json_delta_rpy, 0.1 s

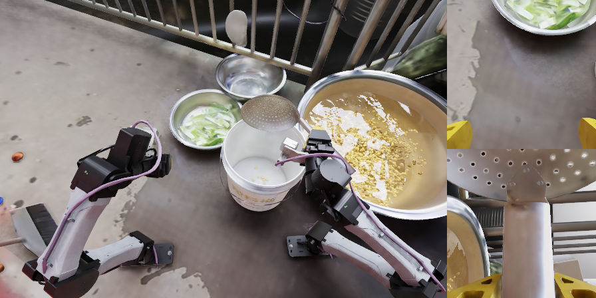R 251 -262 304, 98 -18 3, -3 -1 100, 30. L 219 218 259, 62 -11 -78, -18 -98 0, 71. Camera -146 8 896, 52 0 -85, -5 -100 -3

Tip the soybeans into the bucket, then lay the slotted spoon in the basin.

{"right": {"position": {"x": 2.7, "y": -6.6, "z": -1.6}, "rotation": {"roll": 3.0, "pitch": 0.9, "yaw": -1.1}, "grip": 0.00}}
